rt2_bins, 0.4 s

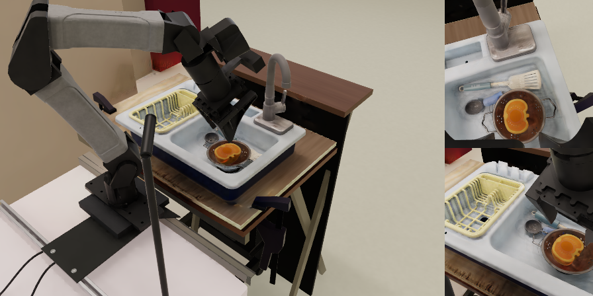R 200 -109 129, 47 -13 -87, -26 -96 0, 60. Camera -359 -616 653, 59 53 -60, 67 -75 0

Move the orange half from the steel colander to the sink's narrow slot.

0 140 125 107 128 128 131 48
